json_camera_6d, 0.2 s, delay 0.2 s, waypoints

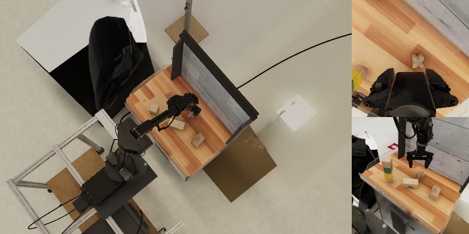R 41 -23 1391, 0 21 98, 97 22 -5, 55. Camera 1432, 0 -21 -98
{"arm": {"position": [0.041, -0.023, 1.391], "rotation": [0.223, -0.953, 0.205, 0.975, 0.217, -0.050], "gripper": 0.055}}

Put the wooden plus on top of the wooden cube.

{"arm": {"position": [0.053, -0.016, 1.412], "rotation": [0.204, -0.957, 0.206, 0.979, 0.199, -0.047], "gripper": 0.056}}
